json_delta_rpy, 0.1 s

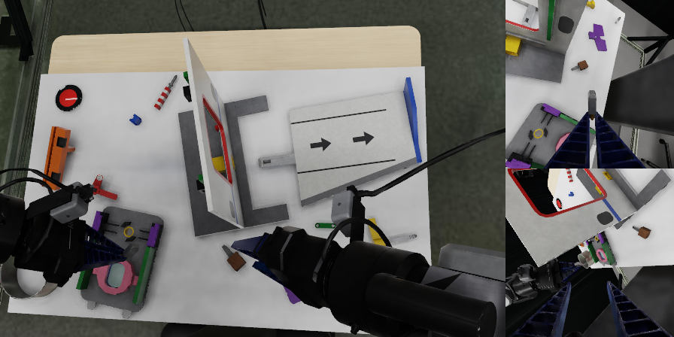R 168 -118 250, 24 75 -61, -48 -46 -75, 49. L 164 92 176, -13 -68 -72, -87 -27 42, 9. Camera 155 -203 856, 21 13 -97, 3 -99 -13

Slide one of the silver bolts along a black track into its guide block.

{"right": {"position": {"x": 5.3, "y": -15.3, "z": -4.0}, "rotation": {"roll": -4.4, "pitch": -3.7, "yaw": 1.8}, "grip": 0.52}, "left": {"position": {"x": 3.8, "y": 6.3, "z": -10.4}, "rotation": {"roll": 3.9, "pitch": -1.8, "yaw": -3.5}, "grip": 0.00}}
